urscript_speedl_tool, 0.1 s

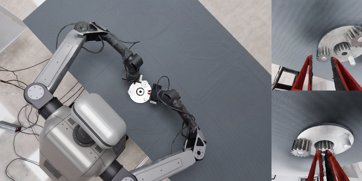R 80 1245 40, -41 90 12, -26 1 -96, 4. L -18 1222 97, -7 95 -30, 98 0 -21, 29. Camera 1303, 1 100 4, 100 -1 0

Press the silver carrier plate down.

speedl(in_tool([0.013, 0.002, 0.024, 0.06, -0.10, 0.15]), a=5) # right
rq_move(255) # right
speedl(in_tool([-0.045, 0.013, 0.011, 0.17, 0.01, 0.50]), a=5) # left
rq_move(162) # left
